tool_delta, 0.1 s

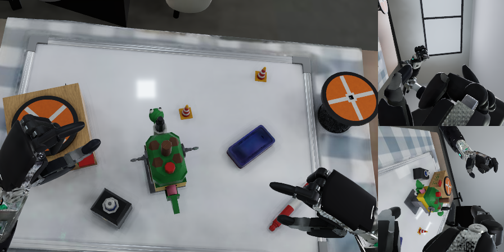R 193 646 144, -92 35 16, -30 -91 27, 97, tips 13 -22 143, -3 98 142, -6 41 89, -15 37 86, -37 37 81. L -103 568 215, 99 -15 3, -15 -99 -6, 72, tips 47 -7 135, 60 87 126, 45 47 85, 53 47 79, 68 35 63. Camera 881, 7 92 39, 100 -8 0

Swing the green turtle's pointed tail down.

L492478513521506505487t499505501i499497500
